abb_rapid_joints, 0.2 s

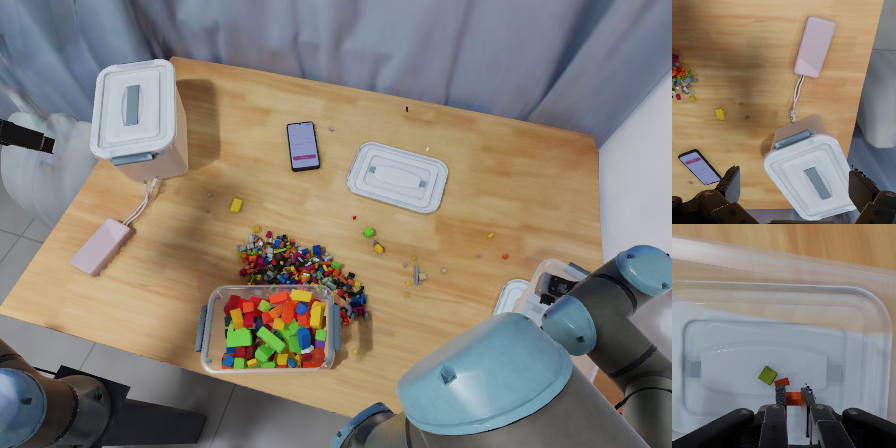R joints 48 -81 124 -133 -91 61, 426 -553 48, 0 0 -100, 98 -21 0, 15. L joints 73 -125 113 -102 -82 -15, 375 413 399, 44 1 -90, -1 100 1, 88. Camera 100 -175 897, 46 13 -88, 27 -96 0
T_ROB_R: MoveAbsJ [48.4,-80.8,123.5,-132.8,-90.5,61.1], vmax, fine, tool0;
T_ROB_R: g_MoveTo 14.6;
T_ROB_L: MoveAbsJ [72.7,-125.5,112.5,-102.5,-82.2,-15.0], vmax, fine, tool0;
T_ROB_L: g_MoveTo 87.6;

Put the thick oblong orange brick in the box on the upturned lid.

T_ROB_R: g_MoveTo 2.9;
